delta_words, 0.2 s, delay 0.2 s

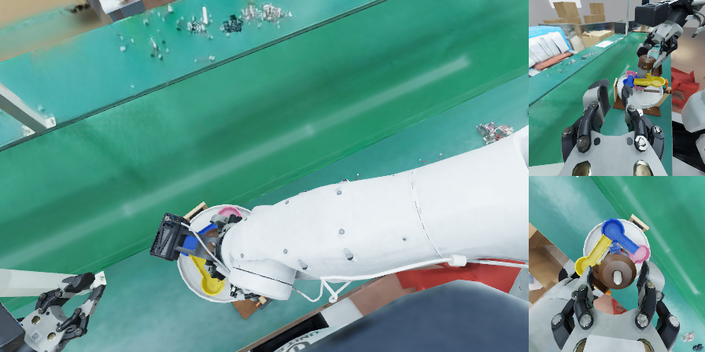R -94 622 74, -42 89 14, 26 -3 96, 79. L -297 580 2, 62 8 78, 78 0 -62, 19. Camera 910, 0 95 33, 100 0 0

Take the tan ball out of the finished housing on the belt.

R right 24 up 26 away 1 tipnear 1 cw 1 tipright 1 open 1 L right 0 tipaway 0 open 1
